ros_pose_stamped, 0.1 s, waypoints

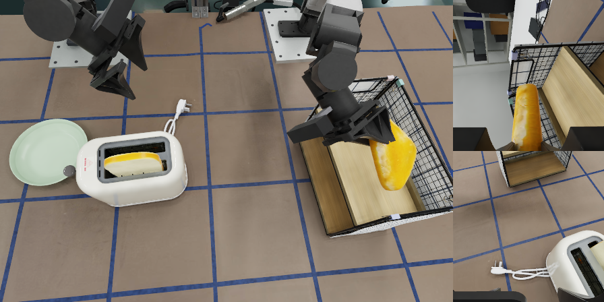R 405 -145 246, 16 69 -71, 97 -26 -3, 74. L 572 340 265, 75 54 -37, -31 -22 -93, 27. Camera 778 -5 702, -41 8 -91, 6 100 6
right_pose: {position: {x: 0.4046, y: -0.1447, z: 0.2457}, orientation: {x: -0.737, y: -0.559, z: -0.295, w: 0.242}}
right_gripper: {position: 0.0740}
left_pose: {position: {x: 0.5715, y: 0.3400, z: 0.2653}, orientation: {x: -0.737, y: 0.379, z: -0.253, w: 0.499}}
left_gripper: {position: 0.0266}

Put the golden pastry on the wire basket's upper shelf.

right_pose: {position: {x: 0.4043, y: -0.1440, z: 0.2457}, orientation: {x: -0.740, y: -0.556, z: -0.295, w: 0.237}}
left_pose: {position: {x: 0.5737, y: 0.3455, z: 0.2289}, orientation: {x: -0.744, y: 0.373, z: -0.236, w: 0.502}}
left_gripper: {position: 0.0256}
